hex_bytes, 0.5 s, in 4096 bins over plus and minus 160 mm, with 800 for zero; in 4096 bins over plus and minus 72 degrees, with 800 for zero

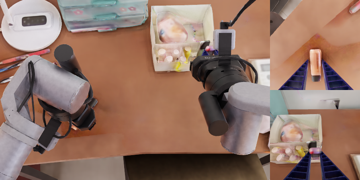R 189 767 385, -3 57 82, 100 0 4, 21. L -146 860 237, -1 100 0, -82 0 57, 34. Camera 873, 0 94 34, 100 0 0

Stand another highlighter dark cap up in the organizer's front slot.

8008008008018027FDA5C7F68057FF800800800C26
